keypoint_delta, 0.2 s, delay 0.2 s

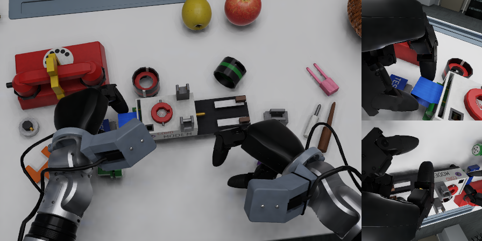R 73 698 167, -56 80 -22, -59 -19 79, 26, tips 4 67 127, 3 100 122, -41 42 60. L -101 732 261, 44 89 11, -3 13 -99, 30, tips 5 -65 119, 1 -109 126, -40 -49 61. Camera 776, 0 94 34, 100 0 0

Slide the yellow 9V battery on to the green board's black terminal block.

R500500500504501495496499505t500500500 L508500501500499505499501493t500500500i500500500
